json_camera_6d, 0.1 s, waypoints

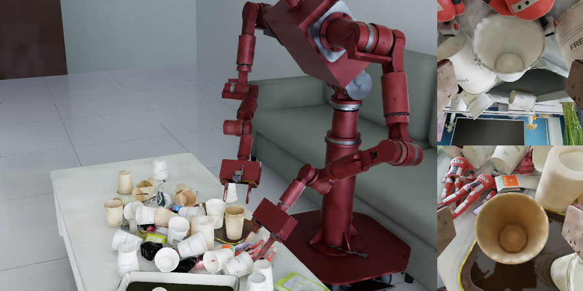R 62 189 1838, -18 90 -40, -96 -6 29, 74. L 117 318 1643, -58 82 -2, 50 33 -80, 74. Camera 955, 0 -94 -34
{"right": {"position": [0.062, 0.189, 1.838], "rotation": [-0.235, -0.436, -0.869, -0.956, -0.060, 0.289], "gripper": 0.074}, "left": {"position": [0.117, 0.318, 1.643], "rotation": [0.649, 0.471, 0.597, 0.497, 0.331, -0.802], "gripper": 0.074}}

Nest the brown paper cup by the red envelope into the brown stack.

{"right": {"position": [0.043, 0.178, 1.839], "rotation": [-0.133, -0.397, -0.908, -0.968, -0.144, 0.205], "gripper": 0.074}, "left": {"position": [0.120, 0.319, 1.641], "rotation": [0.648, 0.471, 0.599, 0.496, 0.337, -0.801], "gripper": 0.074}}
